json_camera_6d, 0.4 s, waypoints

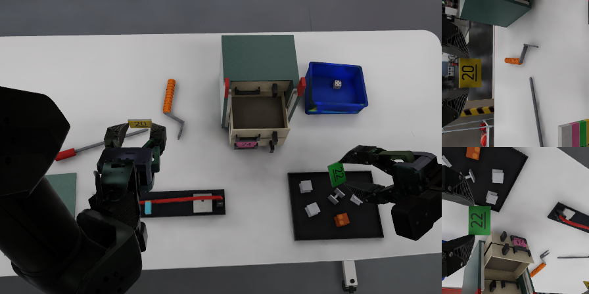R 238 47 767, -57 -5 82, -31 -91 -27, 43. L -153 -42 758, -4 -56 83, -100 2 -3, 43. Camera 858, 4 -38 -92
{"right": {"position": [0.238, 0.047, 0.767], "rotation": [-0.763, 0.406, -0.504, -0.307, -0.913, -0.271], "gripper": 0.043}, "left": {"position": [-0.153, -0.042, 0.758], "rotation": [-0.006, 0.829, 0.559, -0.999, 0.016, -0.035], "gripper": 0.043}}

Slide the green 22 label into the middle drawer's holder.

{"right": {"position": [0.200, 0.037, 0.763], "rotation": [-0.670, 0.715, -0.199, -0.674, -0.698, -0.242], "gripper": 0.032}, "left": {"position": [-0.153, -0.042, 0.758], "rotation": [-0.006, 0.829, 0.559, -0.999, 0.017, -0.035], "gripper": 0.032}}
